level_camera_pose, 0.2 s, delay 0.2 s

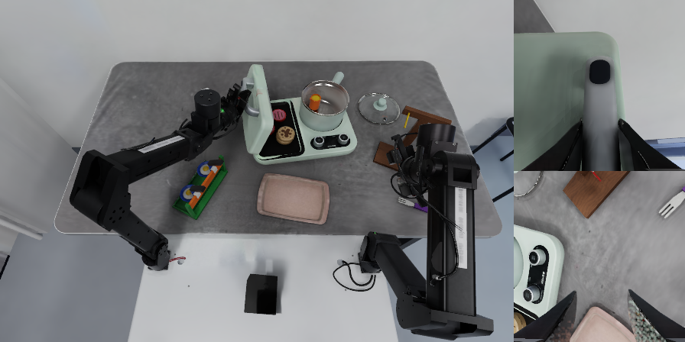R 349 641 355, 11 87 48, 33 43 -84, 39. L -38 626 599, 52 21 83, 32 -94 4, 23. Camera 860, -1 87 49, 100 1 0
R587660339511587548533543416039 L490657400552521583532406504023

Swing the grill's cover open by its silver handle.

R587660339511587548533543416040 L476659398555498584497400500000
